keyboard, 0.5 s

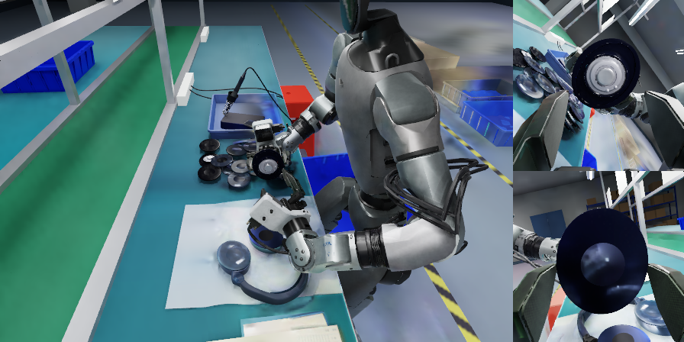R 30 396 571, -5 -32 -95, -97 23 -3, 68. L 42 397 511, -31 -21 93, 63 -77 4, 59. Camera 555, 1 58 81, 100 -1 0

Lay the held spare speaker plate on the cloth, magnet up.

R> x40 L> a3 r2 w6 i1
